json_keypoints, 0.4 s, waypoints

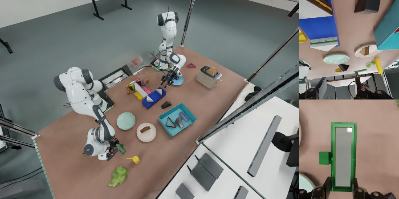R 493 -622 111, -8 36 -93, 3 -93 -36, 36. L 387 81 259, 6 -85 -53, 99 0 11, 48. Camera 871 -572 1204, -40 38 -83, 68 73 0
{"right": {"points": [502.4, -664.6, 222.9, 491.9, -595.9, 121.2, 493.7, -647.6, 101.2]}, "left": {"points": [379.9, 182.7, 322.8, 420.8, 81.1, 263.1, 353.0, 81.1, 255.5]}}

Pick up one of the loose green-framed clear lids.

{"right": {"points": [464.3, -531.8, 255.1, 445.7, -460.0, 160.3, 446.4, -476.8, 149.5]}, "left": {"points": [357.1, 179.9, 333.7, 418.8, 83.7, 283.7, 354.1, 63.1, 289.9]}}
